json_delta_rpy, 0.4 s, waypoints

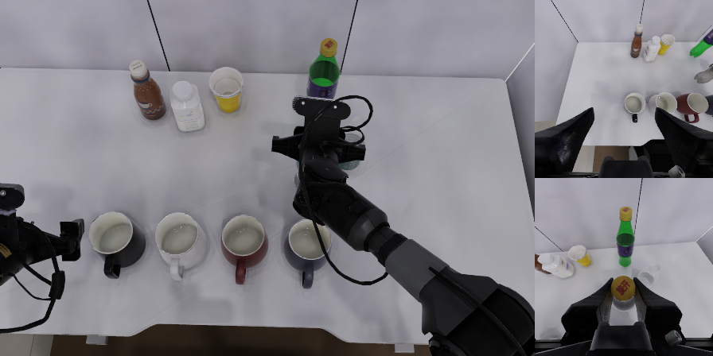R 424 -101 223, 76 -6 -65, -7 -100 0, 29. L 227 308 264, 60 1 -80, 1 -100 0, 99. Camera 17 -29 947, 40 1 -92, 4 -100 0

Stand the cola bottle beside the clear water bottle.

{"right": {"position": {"x": -0.4, "y": -0.6, "z": 41.8}, "rotation": {"roll": 0.3, "pitch": -0.6, "yaw": -0.4}, "grip": 0.00}, "left": {"position": {"x": -0.1, "y": 0.1, "z": 0.3}, "rotation": {"roll": 0.2, "pitch": -0.1, "yaw": 0.0}, "grip": 1.00}}
